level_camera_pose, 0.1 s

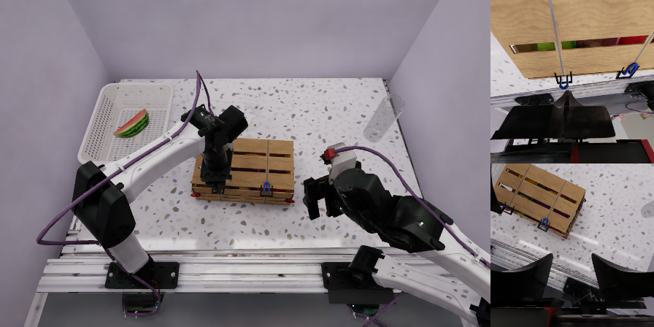R 190 639 281, -29 63 72, 93 0 38, 86. L -73 707 329, 5 100 6, 99 -4 -11, 0. Camera 850, 0 87 50, 100 0 0
R547660320471563572593500538086 L482677332505600506599496489000

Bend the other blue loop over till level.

R546659322470561573592500538087 L480678335500600505599501489000
